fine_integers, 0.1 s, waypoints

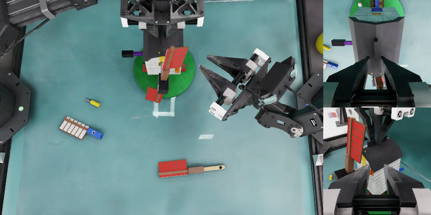R 50 -94 233, 62 78 -9, 78 -62 -1, 20. L 121 0 232, -1 0 -100, 1 -100 0, 16. Camera -165 -11 786, 22 2 -98, 1 -100 -2
4957,-9415,23316,-17691,-8434,-16170,2049,12066,35,23204,-31400,-115,152,1584

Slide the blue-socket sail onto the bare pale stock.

5021,-9448,23217,-17749,-8487,-16170,2110,10907,1447,26469,-31438,-245,191,1736
